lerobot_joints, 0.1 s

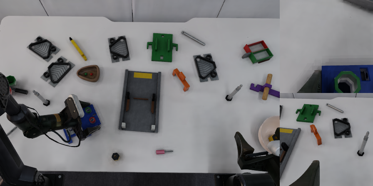R joints 2 1 -30 2 61 -2, 114 -297 299, 86 9 -50, 9 -100 -4, 99. L joints 10 125 -23 69 -53 9, 251 184 19, 33 -70 -64, -90 -44 2, 99. Camera -1 1 858, 38 0 -92, -1 -100 0
{"right_j1.pos": 1.7, "right_j2.pos": 1.0, "right_j3.pos": -30.4, "right_j4.pos": 2.3, "right_j5.pos": 61.5, "right_j6.pos": -2.4, "right_grip.pos": 100, "left_j1.pos": 9.7, "left_j2.pos": 125.3, "left_j3.pos": -22.8, "left_j4.pos": 69.0, "left_j5.pos": -53.4, "left_j6.pos": 8.6, "left_grip.pos": 100}

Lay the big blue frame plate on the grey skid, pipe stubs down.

{"right_j1.pos": 1.7, "right_j2.pos": 1.0, "right_j3.pos": -30.4, "right_j4.pos": 2.3, "right_j5.pos": 61.5, "right_j6.pos": -2.4, "right_grip.pos": 100, "left_j1.pos": 9.3, "left_j2.pos": 126.3, "left_j3.pos": -23.6, "left_j4.pos": 68.3, "left_j5.pos": -53.7, "left_j6.pos": 9.0, "left_grip.pos": 100}
